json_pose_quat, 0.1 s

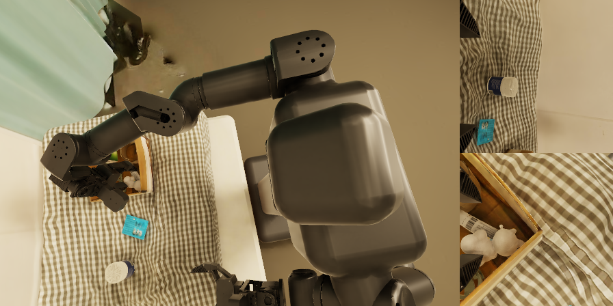R 532 -139 100, -27 -14 -95, 66 69 -29, 61. L 366 229 177, 96 -15 -24, -15 -99 1, 94. Camera 208 31 953, -4 -22 -97, -99 17 0
{"right": {"position": [0.532, -0.139, 0.100], "rotation": [0.099, -0.375, -0.914, 0.120], "gripper": 0.061}, "left": {"position": [0.366, 0.229, 0.177], "rotation": [0.050, 0.787, -0.059, 0.612], "gripper": 0.094}}

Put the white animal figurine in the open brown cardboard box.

{"right": {"position": [0.533, -0.139, 0.102], "rotation": [0.099, -0.376, -0.914, 0.119]}, "left": {"position": [0.368, 0.228, 0.180], "rotation": [0.050, 0.786, -0.061, 0.613], "gripper": 0.093}}
